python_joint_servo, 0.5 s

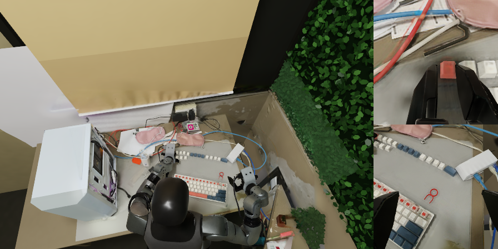R joints -9 -46 -47 -39 9 80 76, 241 -266 195, 71 36 -60, 42 -91 -5, 82. L joints -52 16 -27 28 -48 35 30, 413 68 17, 75 -7 -66, -9 -100 1, 18. Camera -83 -43 1145, 52 3 -85, 7 -100 1
right.servo_j([-0.159, -0.797, -0.813, -0.679, 0.152, 1.391, 1.324])
right.gripper.move(0.082)
left.servo_j([-0.903, 0.288, -0.467, 0.483, -0.834, 0.617, 0.519])
left.gripper.move(0.018)

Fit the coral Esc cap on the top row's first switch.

left.servo_j([-0.901, 0.286, -0.477, 0.488, -0.828, 0.611, 0.515])
